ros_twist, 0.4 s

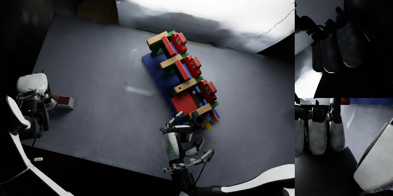R 319 -74 124, 62 -23 -75, -58 -78 -23, 89, tips 39 130 73, 43 12 81, 26 78 11, 41 75 -2, 54 74 -18. L 306 451 108, 29 -41 -86, 81 59 -1, 28, tips 39 -98 75, 40 -43 78, 23 -72 15, 36 -75 1, 52 -72 -12. Camera 174 47 985, 24 6 -97, 25 -97 0

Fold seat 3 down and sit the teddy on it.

right_twist: {linear: {x: -0.001, y: 0.001, z: -0.005}, angular: {x: 0.01, y: 0.00, z: 0.00}}
right_gripper: {position: 0.094}
right_thumb: {thumb_x: 0.000, thumb_y: 0.000, thumb_z: 0.000}
right_index: {index_x: 0.000, index_y: 0.000, index_z: 0.000}
right_middle: {middle_x: 0.000, middle_y: 0.000, middle_z: 0.000}
right_ring: {ring_x: 0.000, ring_y: 0.000, ring_z: 0.000}
right_little: {little_x: 0.000, little_y: 0.000, little_z: 0.000}
left_twist: {linear: {x: -0.012, y: -0.070, z: 0.072}, angular: {x: -0.05, y: 0.01, z: 0.00}}
left_gripper: {position: 0.000}
left_thumb: {thumb_x: 0.000, thumb_y: 0.000, thumb_z: 0.000}
left_index: {index_x: 0.000, index_y: 0.000, index_z: 0.000}
left_middle: {middle_x: 0.000, middle_y: 0.000, middle_z: 0.000}
left_ring: {ring_x: 0.000, ring_y: 0.000, ring_z: 0.000}
left_little: {little_x: 0.000, little_y: 0.000, little_z: 0.000}
